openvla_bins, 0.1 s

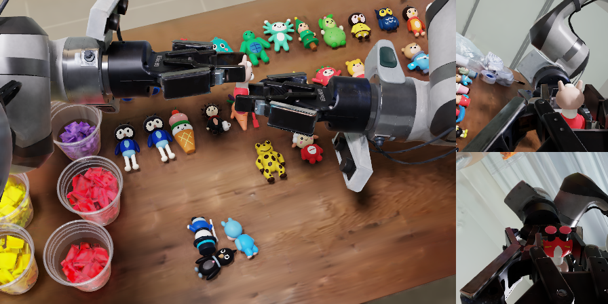R 20 -73 803, -100 -7 -4, 0 50 -87, 37. L 12 -111 788, 100 -2 -4, -3 49 -87, 43. Camera 864, 0 -49 -87

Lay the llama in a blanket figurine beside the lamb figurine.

136 128 129 125 133 126 0 120 133 128 136 119 138 129
